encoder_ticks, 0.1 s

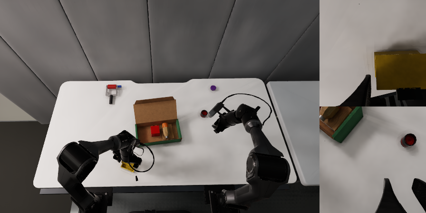R joints -10 96 -62 18 50 -66, 346 -288 151, 24 25 -94, 72 -69 0, 37. L joints -37 100 -45 1 49 -16, 172 156 51, -21 9 -97, -37 -93 0, 80. Camera -46 5 1025, 49 -1 -87, 0 -100 1
1940,3135,1347,2255,2619,1297,37,1631,3190,1531,2061,2604,1868,80

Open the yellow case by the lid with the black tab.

1940,3135,1347,2255,2619,1297,37,1569,3065,1710,2242,2336,1643,79
